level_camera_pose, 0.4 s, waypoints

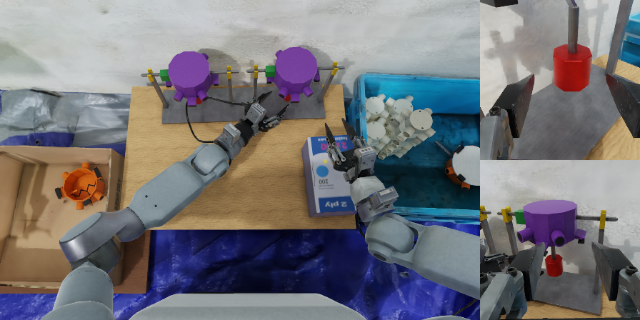R 226 784 323, -28 13 95, 96 1 28, 45. L 103 930 466, 67 19 72, 74 0 -68, 65. Camera 1184, -2 96 28, 100 2 0
R557696331472513595596501528045 L526732366567519572574500432065

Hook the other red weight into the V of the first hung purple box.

L512713347567518572573500432065
